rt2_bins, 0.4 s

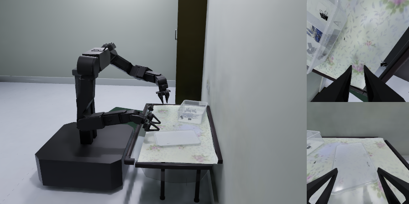R 438 -217 105, 93 1 -37, 2 -100 1, 99. L 444 210 108, 18 -9 -98, -90 -42 -13, 29. Camera 598 -1754 828, -12 93 -34, 99 12 0

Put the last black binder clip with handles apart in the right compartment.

0 128 128 128 128 128 128 2 94 126 113 118 134 152 177
